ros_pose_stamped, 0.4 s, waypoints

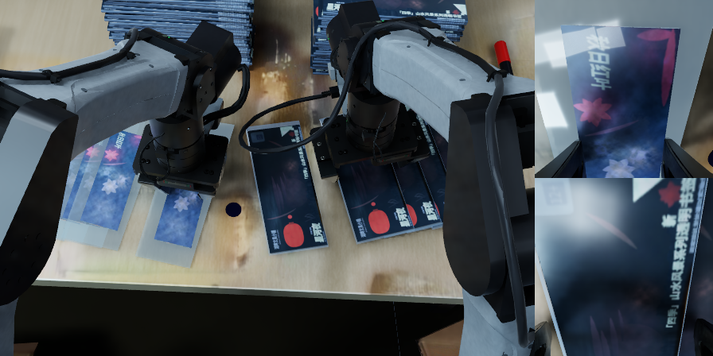R 383 -160 23, 2 -14 -99, 21 -97 14, 88. L 341 75 15, -2 0 -100, -14 -99 0, 47. Camera -1 -7 714, 46 -3 -89, 3 -100 5
right_pose: {position: {x: 0.3826, y: -0.1601, z: 0.0228}, orientation: {x: 0.992, y: 0.108, z: 0.004, w: 0.072}}
right_gripper: {position: 0.0881}
left_pose: {position: {x: 0.3408, y: 0.0753, z: 0.0149}, orientation: {x: 0.998, y: -0.070, z: -0.011, w: 0.001}}
left_gripper: {position: 0.0472}

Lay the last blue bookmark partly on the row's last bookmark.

right_gripper: {position: 0.0889}
left_pose: {position: {x: 0.3486, y: 0.1123, z: 0.0594}, orientation: {x: 0.998, y: -0.063, z: -0.007, w: -0.030}}
left_gripper: {position: 0.0411}
